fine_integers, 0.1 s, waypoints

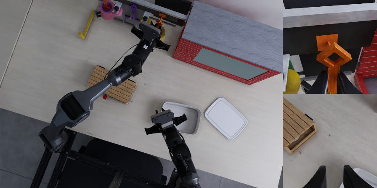R 255 -86 198, 54 45 -71, 64 -77 0, 20. L 571 40 237, 91 -13 -40, -15 -99 -1, 11. Camera 180 -35 1232, 12 4 -99, 34 -94 0
25496,-8587,19757,-25253,-9078,-10451,1973,57143,3980,23683,25619,-1995,16728,1134

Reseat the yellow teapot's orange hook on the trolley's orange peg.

25485,-8514,19717,-25191,-9127,-10356,1964,57450,3923,23509,25545,-1908,16799,0
